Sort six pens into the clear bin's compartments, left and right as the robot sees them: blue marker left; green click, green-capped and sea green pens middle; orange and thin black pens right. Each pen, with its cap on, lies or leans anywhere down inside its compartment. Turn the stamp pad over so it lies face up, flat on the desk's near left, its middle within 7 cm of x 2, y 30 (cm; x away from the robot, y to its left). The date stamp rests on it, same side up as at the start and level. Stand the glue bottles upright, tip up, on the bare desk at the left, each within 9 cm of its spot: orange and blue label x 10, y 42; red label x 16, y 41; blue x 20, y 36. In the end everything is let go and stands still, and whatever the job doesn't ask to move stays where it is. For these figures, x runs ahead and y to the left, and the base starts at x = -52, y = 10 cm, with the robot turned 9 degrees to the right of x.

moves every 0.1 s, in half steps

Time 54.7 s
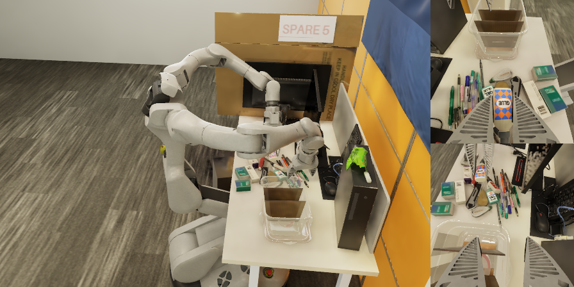C535 R592770576505590543599491506094e525676486 L570787636500582443400501500039e499672702 E500530

L500496498
hold
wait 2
L498500530516500501490
L497502561530500502490
L502496547525500499490
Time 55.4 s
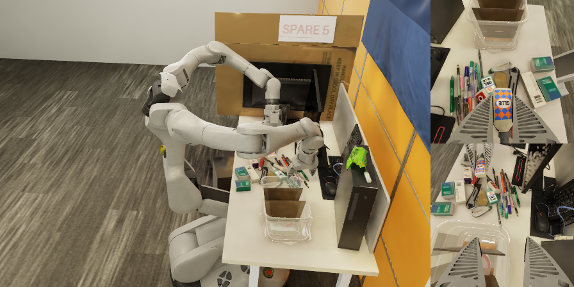C535 R592770576505590543599491506094e525676486 L569787642499588453400499500039e498668701 E500530

L502496549525500499490
L499500569533500501490
L502496549525500499490
L502496549525502499490
L500500567533502501490
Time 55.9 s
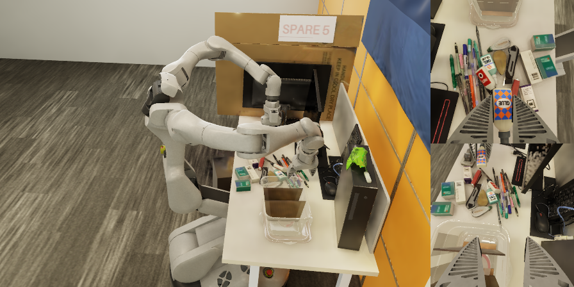C535 R592770576505590543599491506094e525676486 L568787656498597475400498499039e498661698 E500530

L502496547525500499490
L502498549525500499490
L499502569535500501490
L503498546525502499490
L503498544525502499490
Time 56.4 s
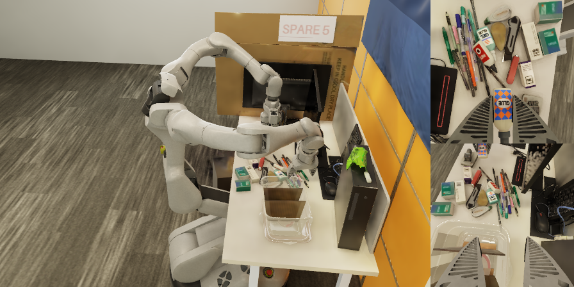C535 R592770576505590543599491506094e525676486 L567787669497600497400497499039e501655691 E500530

L500504566535500501490
L501504572539502500490
L499504569539502500490
L500504567541502501490
L502504568541502501490
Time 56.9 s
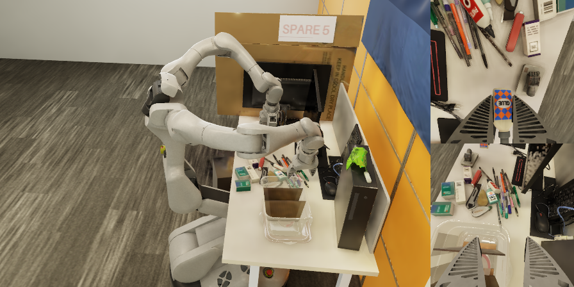C535 R592770576505590543599491506094e525676486 L566789687496595530400497497038e508654680 E500530

L501508564538502502490
L501510564538502502490
L501510562540500502490
L502512560540500502490
L502512560541502501490
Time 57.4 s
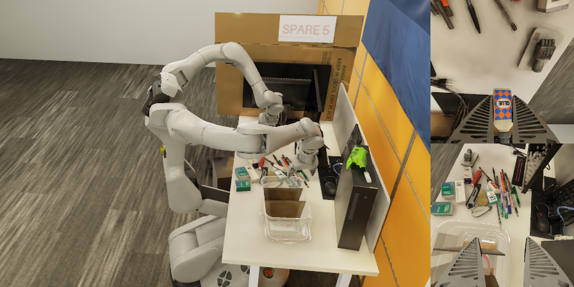C535 R592770576505590543599491506094e525676486 L565791704494579561400496495038e518662665 E500530

L500512557540502502490
L500522557538502502490
L502532556535504501490
L499526533520502502490
L501532516508502502490e508544471
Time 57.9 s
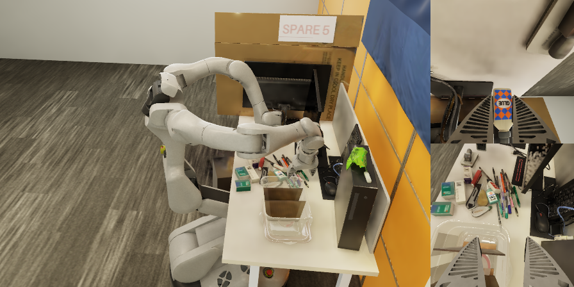C535 R592770576505590543599491506094e525676486 L564796717493560580400495494038e524678653 E500530

L504536519506502499490e506540481
L505538513
L502530511
L504524509
L505522507
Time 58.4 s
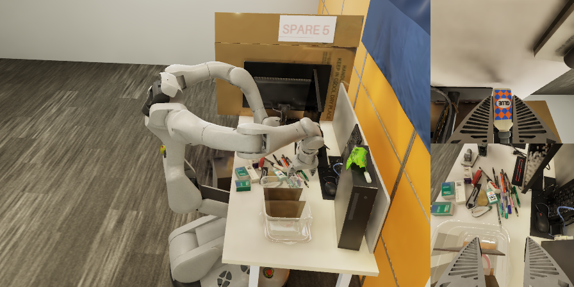C535 R592770576505590543599491506094e525676486 L563803720493558581400496494038e525686651 E500530

L505520505
L505516505
L505514505
L505514503
L506514501
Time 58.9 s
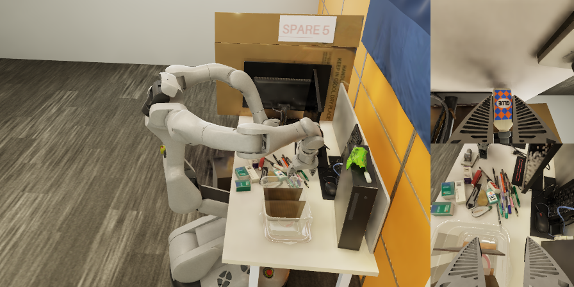C535 R592770576505590543599491506094e525676486 L563806721492558581400496494038e525689651 E500530

L506514499
L506510499
L506504499
L508502500
L508502500
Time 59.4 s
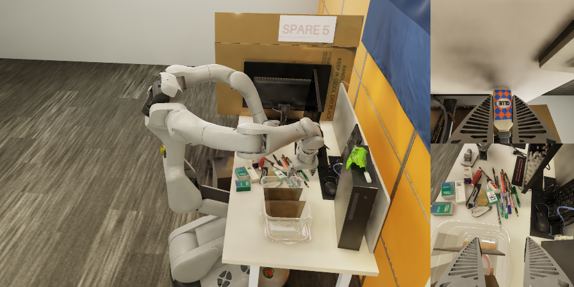C535 R592770576505590543599491506094e525676486 L563808721492558581400495494038e525691651 E500530

L506502499
L506500499
L504500499
hold
hold
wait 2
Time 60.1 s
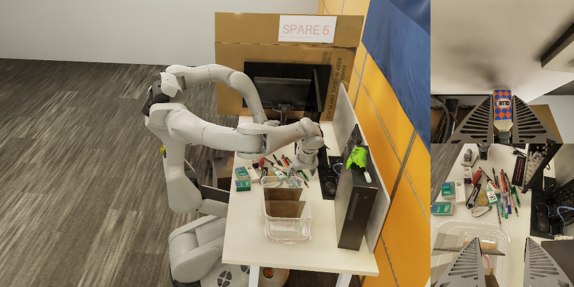C535 R592770576505590543599491506094e525676486 L564808721493558581400496495038e525691651 E500530

L500500500500500500520
L500500500500500500520
L500500500500500500514
hold
hold
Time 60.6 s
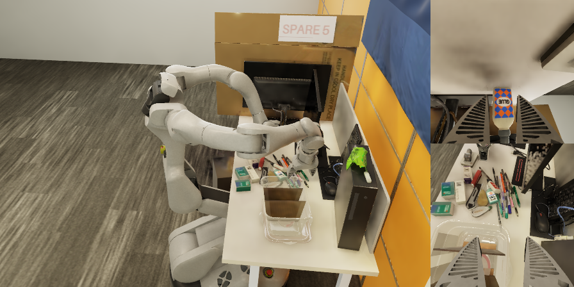C535 R592770576505590543599491506094e525676486 L564808721493558581400496495057e525689651 E500530

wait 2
L503468468
L506436434
L509426418491496496500
L511432421479492493500
L510452443471488492500
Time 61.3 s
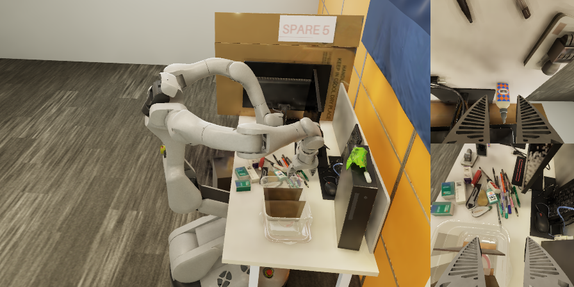C535 R592770576505590543599491506094e525676486 L566796705493566575400497493057e523675650 E500530

L509472459467486491500e482422547
L505486466465486491500e478434557
L509486465464486488500
L507488467463486490500
L505490468463486492500
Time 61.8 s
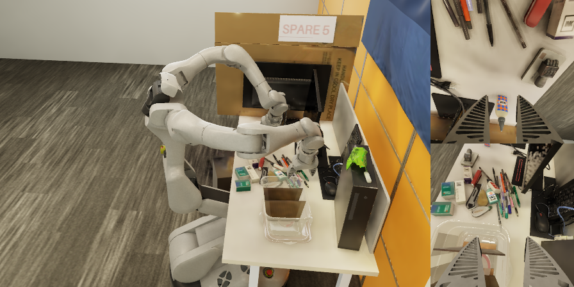C535 R592770576505590543599491506094e525676486 L568793695492586550402501483057e517661665 E500530

L506492464463486492500
L506492464463486490500
L506492462463486490500
L506492462463486490500
L508496463461486490500
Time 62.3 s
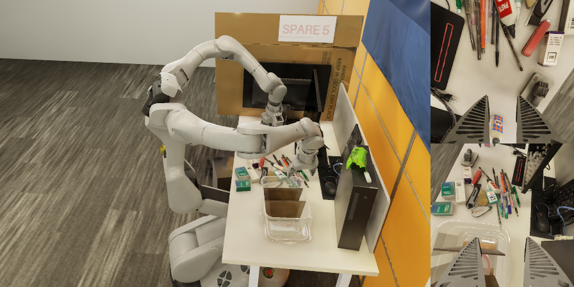C535 R592770576505590543599491506094e525676486 L569792687495597522404501473057e509656681 E500530

L508496463461486492500
L506498460463486492500
L508500461463486492500
L506504460463488492500
L508504461463486490500
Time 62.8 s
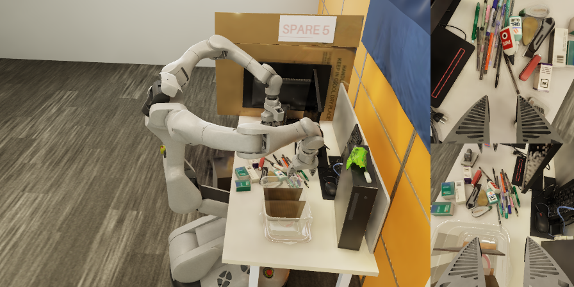C535 R592770576505590543599491506094e525676486 L572792676503599486408498462057e499661697 E500530

L509504459463486490500e459540557
L507506459463488492500e462546551
L500516461462486494500
L502514462460486494500
L506512462463486492500
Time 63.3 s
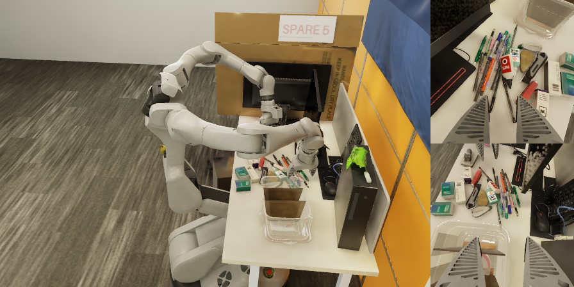C535 R592770576505590543599491506094e525676486 L574794665514589456412491454057e491672707 E500530

L508512463463486492500
L506512460463486492500
L506514462463486492500
L508514461463488492500
L509516459465488492500
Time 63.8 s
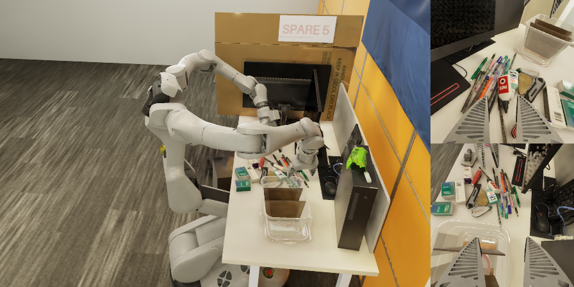C535 R592770576505590543599491506094e525676486 L577796654526568432416482449057e488684712 E500530

L508522463476492497500
L508524471488494499500
L510516473494496499500e507526497
L509512477494498499500
L499516484
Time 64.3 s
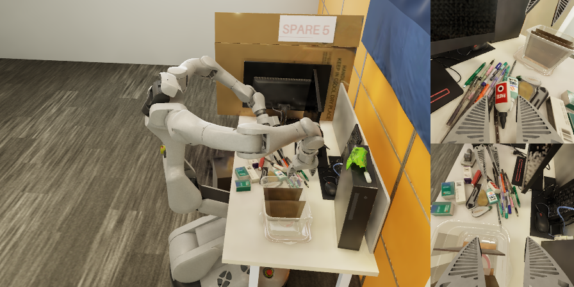C535 R592770576505590543599491506094e525676486 L579801647530561427417478448057e489692711 E500530

L503510486
L509502488496498499500
L509502488
L508502490
L508500490496498499500
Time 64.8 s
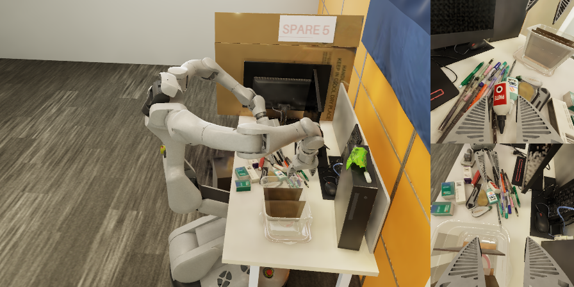C535 R592770576505590543599491506094e525676486 L579803644530560426417478448057e491694710 E500530

L508498491
L505498495
L506496499
L506494499
L504494499
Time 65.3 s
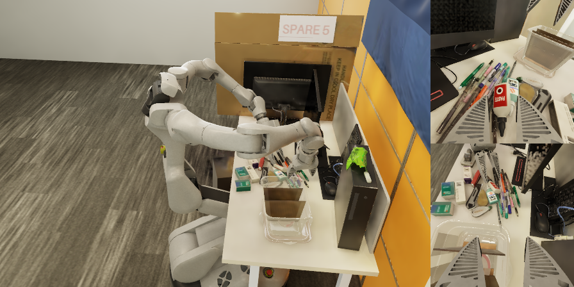C535 R592770576505590543599491506094e525676486 L580803644531560426418477448057e492694709 E500530

L502496498
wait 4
L507506487502502502492
L513512476503504507492
L509514477503502507494
L504516482
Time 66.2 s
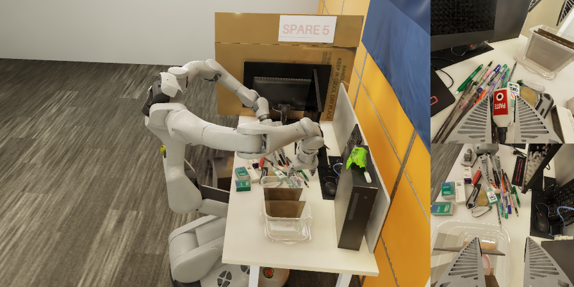C535 R592770576505590543599491506094e525676486 L582804640528561426418476449048e495695707 E500530

L503516486501500504500
L503516486
L502512490
L501512494
L503512495
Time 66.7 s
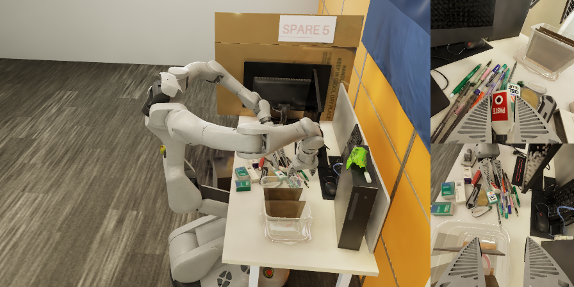C535 R592770576505590543599491506094e525676486 L583806637527561426418475449048e498696705 E500530

L502512492
L502512492
L501508496
L500506500
hold
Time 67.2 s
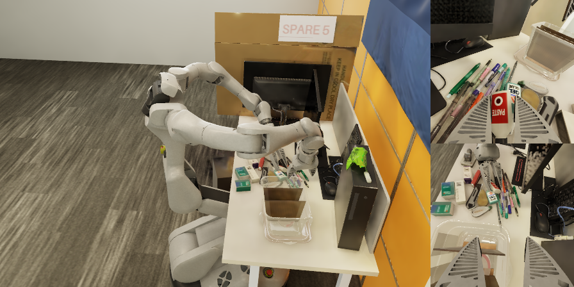C535 R592770576505590543599491506094e525676486 L584808635527561426418475449048e499697704 E500530

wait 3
L502502500500500500492
L502500500500500500492
L498502500500502500484
L498502502500502500484
L500502502502500500484
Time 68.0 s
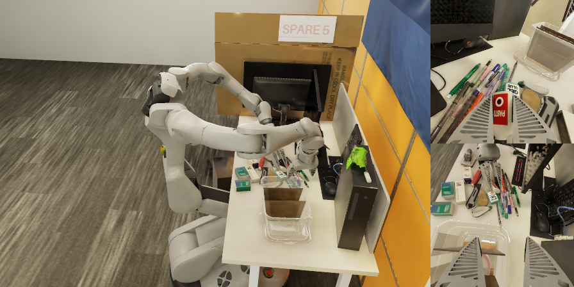C535 R592770576505590543599491506094e525676486 L584808635527561426418475449038e499697704 E500530

L500502502502500500484
L498502502500500500492
L498502502500500500492
L500476502500500500492
L499450504
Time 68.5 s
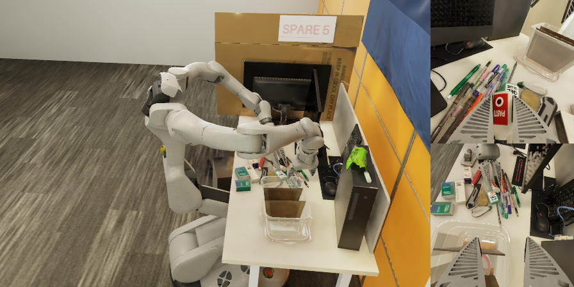C535 R592770576505590543599491506094e525676486 L584805635527561426418474449038e498695705 E500530

L499432512
L497426522
L496422530
L495420534
L498452520
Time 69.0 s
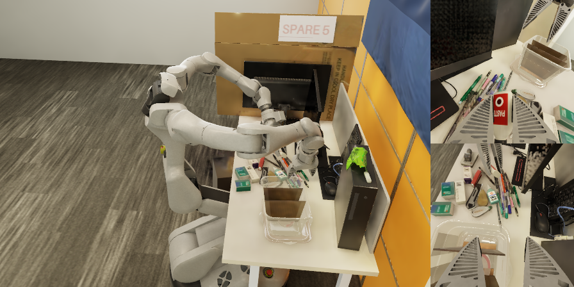C535 R592770576505590543599491506094e525676486 L583788641527561426418475449038e491685710 E500530

L501482506
hold
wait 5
L498500518516506503490
L498502538532510505490
L505492542536512504490
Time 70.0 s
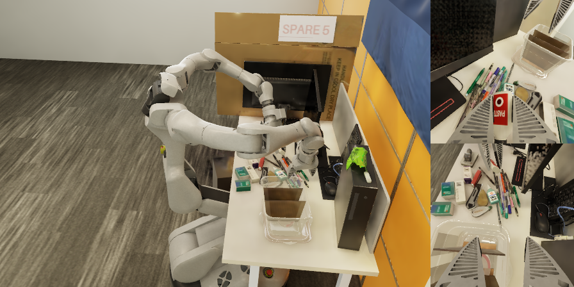C535 R592770576505590543599491506094e525676486 L582788647522572434416480449038e492680709 E500530

L503492542536512504490
L503492542536512504490
L503494542534512503490
L503494542534512503490
L501494543536512506490
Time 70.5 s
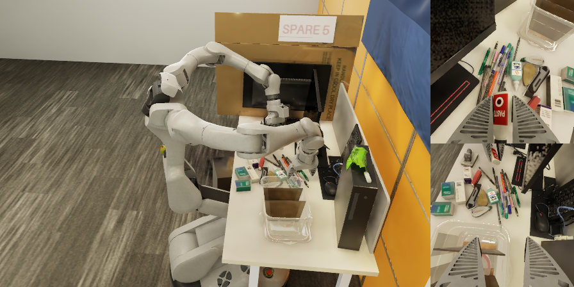C535 R592770576505590543599491506094e525676486 L581789659513590459412491454038e497669703 E500530

L501494541536512506490
L503496542536512504490e525476469
L503498542536512504490e526480467
L498502536534512505490
L498502538536512506490
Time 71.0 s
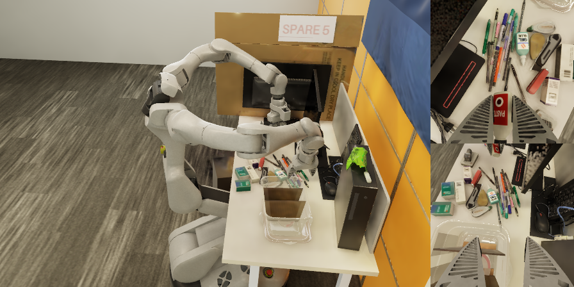C535 R592770576505590543599491506094e525676486 L580789672505599490407501462038e504663693 E500530

L500502539536512506490
L500502539536512504490
L502504539536512504490
L502504539536514506490
L502504537536514506490
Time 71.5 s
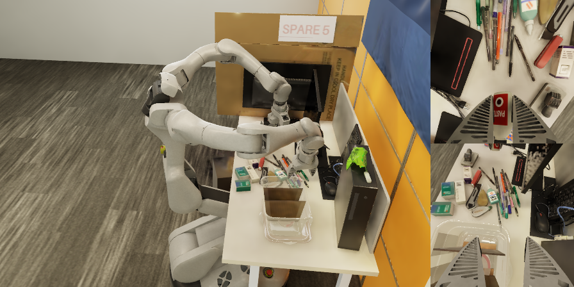C535 R592770576505590543599491506094e525676486 L580791684501598522404507474038e512661680 E500530

L502506537536512504490
L500508537536512506490
L498512536536512506490
L500512537536512506490
L500512537536512506490
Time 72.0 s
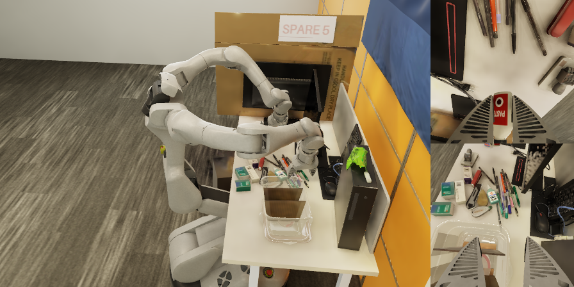C535 R592770576505590543599491506094e525676486 L579792695501585552401509486038e519665664 E500530

L499512535536512506490
L499514535536514506490
L499516533536514506490
L498526536536512506490
L498536538536512506490
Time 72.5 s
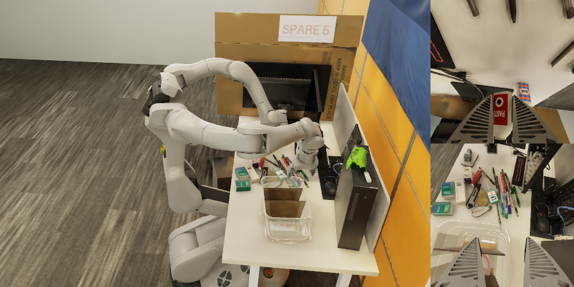C535 R592770576505590543599491506094e525676486 L579795708504564577400507499038e524678650 E500530

L498548528522508505490
L499550514507504504490
L499542512
L501532506
L501528504
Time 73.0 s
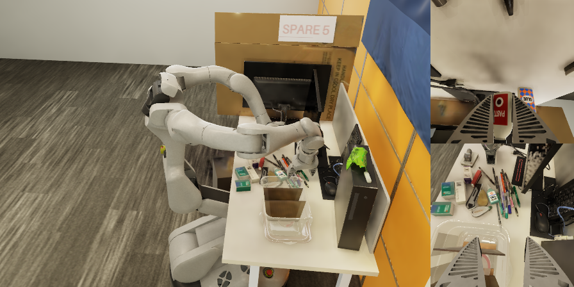C535 R592770576505590543599491506094e525676486 L579804712505558581400505502038e525691646 E500530

L503526505
L501524504
L502520502
L502516502
L502516500
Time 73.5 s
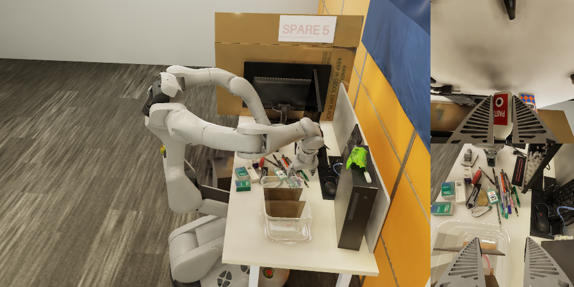C535 R592770576505590543599491506094e525676486 L579808713504558581400505502038e524695646 E500530

L502516498
L500518498
L503512497
L503506497
L503504497
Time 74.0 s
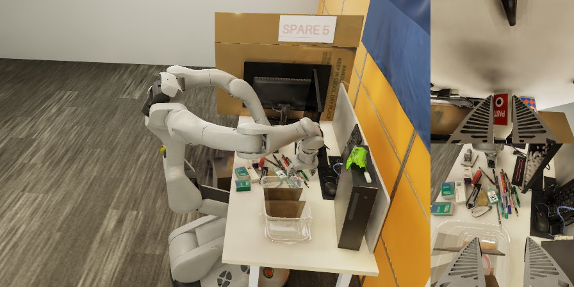C535 R592770576505590543599491506094e525676486 L579810713505558581400505502038e524697645 E500530

L500504498
L500504498
L502504498
hold
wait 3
L500500500500500500520
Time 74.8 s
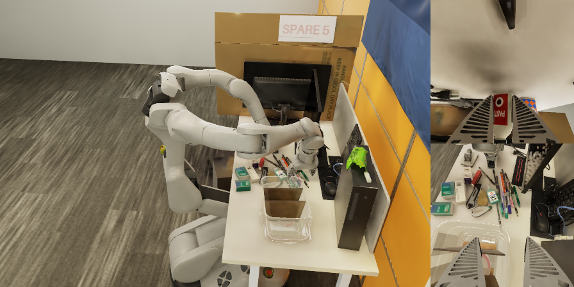C535 R592770576505590543599491506094e525676486 L579811713505558581400505502040e524697645 E500530

L500500500500500500520
L500500500500500500513
hold
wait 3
L499468467
L495438436
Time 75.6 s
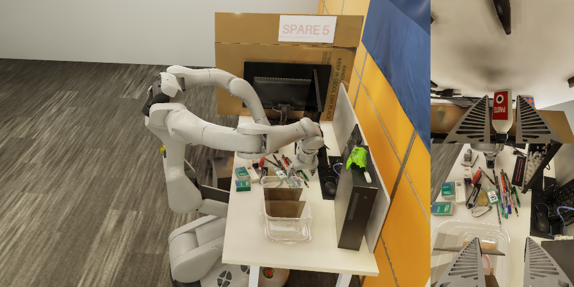C535 R592770576505590543599491506094e525676486 L579807709505558581400504503055e524694645 E500530

L495426419491498496500
L495430419482494496500
L496446440475492495500
L494464452467490493500
L491474463465488492500
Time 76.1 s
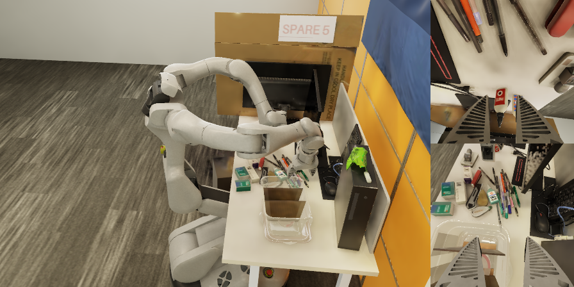C535 R592770576505590543599491506094e525676486 L577796691504574567400508497055e523673650 E500530

L493478468465488492500e478430567
L491484465464490494500e474440566
L497482458465490492500
L492488459464490494500
L490490459462490494500
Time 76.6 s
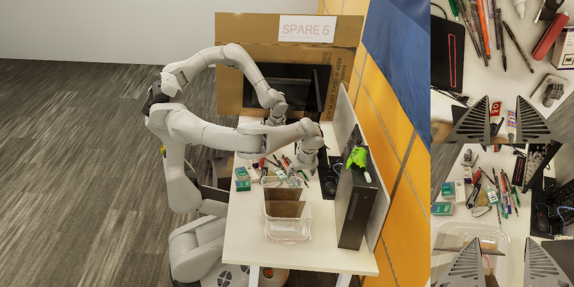C535 R592770576505590543599491506094e525676486 L576793681504591541402511486055e516661668 E500530

L491492457462490494500
L493494458464490494500
L493498456462490494500
L491500455462490494500
L491502455462490496500
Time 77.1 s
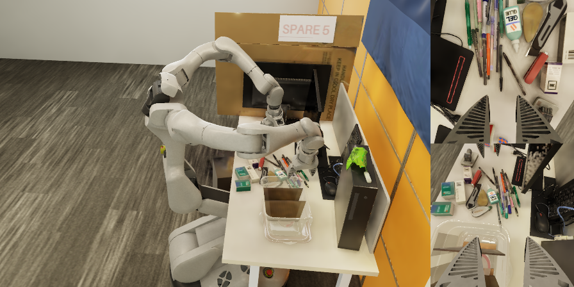C535 R592770576505590543599491506094e525676486 L575792669508599510404510475056e507659687 E500530

L492504453462490496500
L490508451462490494500
L490510451464490494500
L490510451464490496500
L490510451462490496500
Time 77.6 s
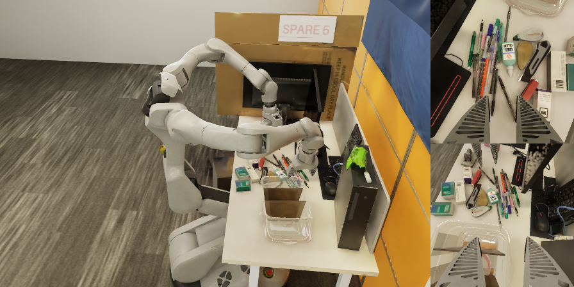C535 R592770576505590543599491506094e525676486 L574794657513597480407505465056e497665701 E500530

L490514449462490494500
L493516447462492494500
L493510468478496497500
L498516479490496500500
L503520476492498500500e503526505
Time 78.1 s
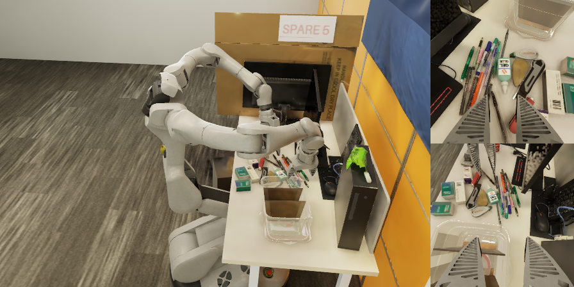C535 R592770576505590543599491506094e525676486 L573798648518590461408501460056e492673707 E500530

L503522478494498501500e505528503
L497526485496498501500
L499518487
L501510488496500499500
L503506486
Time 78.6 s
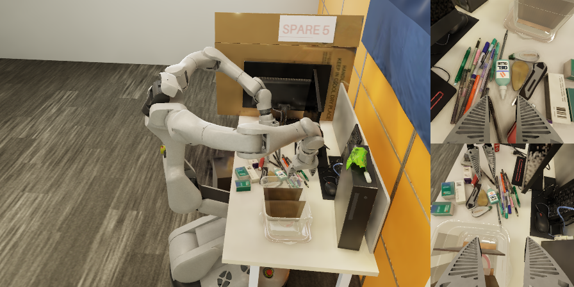C535 R592770576505590543599491506094e525676486 L573803645518589459409500459056e493678708 E500530

L504508489496498499500
L503506488
L501506488496500501500
L502502490
L500500492
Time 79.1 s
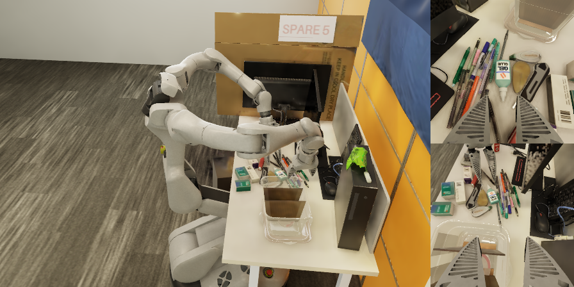C535 R592770576505590543599491506094e525676486 L574805644519589458409500459056e494679707 E500530

L499496494
L499496494
L499496494
L501496494
L499496496
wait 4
L500500500500500500492
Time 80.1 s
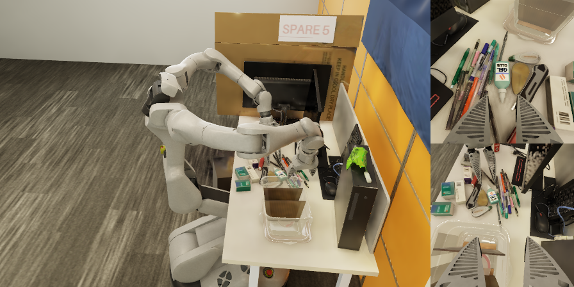C535 R592770576505590543599491506094e525676486 L574805643518588457409499459054e494679707 E500530

L500500500500500500492
L500500500500500500484
L500500500500500500484
L500500500500500500490
hold
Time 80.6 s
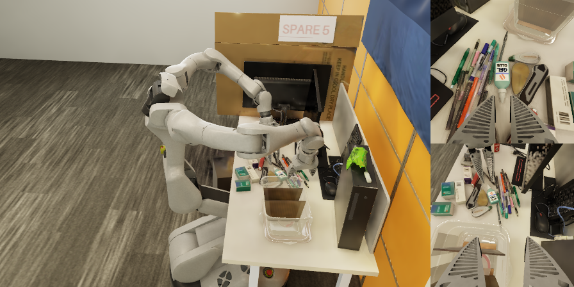C535 R592770576505590543599491506094e525676486 L574805643518588457409499459030e494679707 E500530

hold
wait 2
L504512493500498498500
L507522487
L503524488502500498500
L504522491
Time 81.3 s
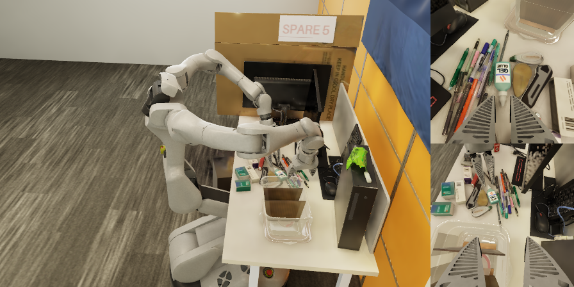C535 R592770576505590543599491506094e525676486 L575808641520588458409501458030e495681706 E500530

L504520491
L504516493
L503510495
L505510497
L505512495
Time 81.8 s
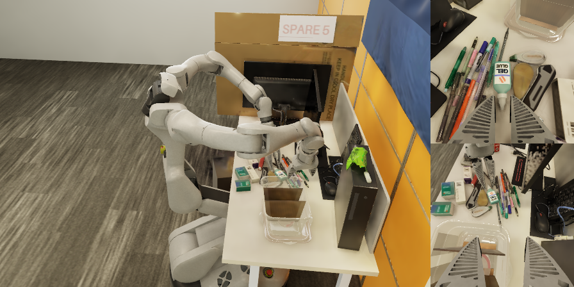C535 R592770576505590543599491506094e525676486 L575811640520588458409501458030e497683705 E500530

L503514495
L503512495
L503508497
L502504498
hold
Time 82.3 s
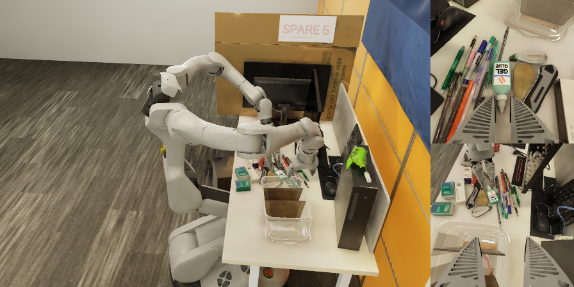C535 R592770576505590543599491506094e525676486 L576813639520588458409501458030e498684704 E500530

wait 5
L502500500500500500492
L500500500500500500492
L500500500500500500485
L500500500500500500486
L500500500500500500488
